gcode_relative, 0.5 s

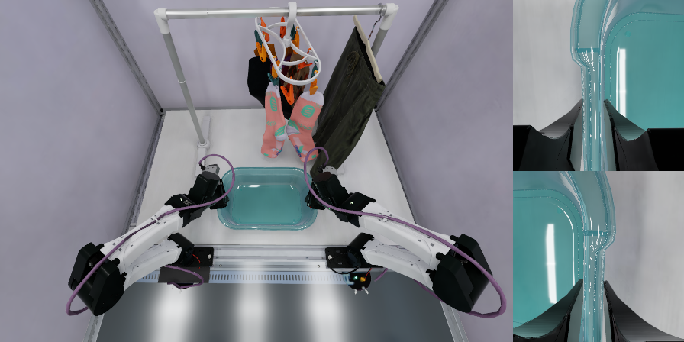R 204 -156 70, 61 24 -76, 0 -95 -30, 15. L 207 170 68, 60 -25 -76, -2 -95 30, 17. Camera -122 17 865, 49 3 -87, 1 -100 -3

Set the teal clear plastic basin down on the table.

T1 G91 G1 X-0.1 Y2.6 Z0.1 A0.0 B0.1 C-0.1 S0.0
T2 G91 G1 X-0.6 Y1.8 Z-0.1 A-0.2 B0.1 C0.0 S0.7
